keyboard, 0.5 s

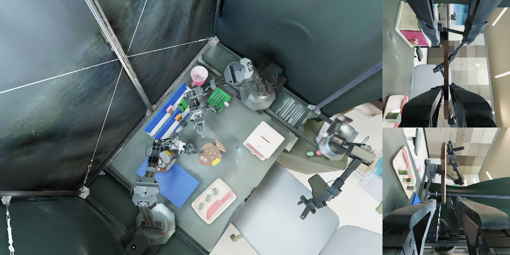R 48 1304 253, 34 3 -94, 4 -100 -2, 29. L 40 1311 175, 99 2 -13, 2 -100 -1, 7. Camera 1511, -1 97 22, 100 1 0

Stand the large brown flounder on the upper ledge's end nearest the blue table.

R> a11 s10 i3 e6 j8 L> a57 r4 s32 i6 e1 j7 x7
